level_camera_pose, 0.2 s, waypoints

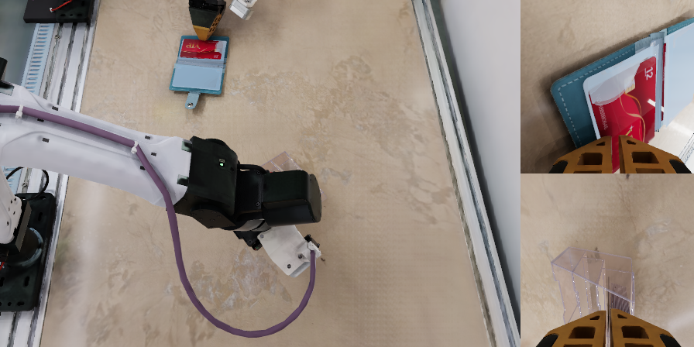R 37 665 261, 36 88 30, -71 47 -52, 0. L -114 731 689, -17 75 -64, -20 -66 -73, 0. Camera 753, 1 90 44, 100 -1 0
R509666315536588530429547448000 L471683422483575436480434427000

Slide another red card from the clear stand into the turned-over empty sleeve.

R506657313538587531431549447000 L469689426480581445481442421000
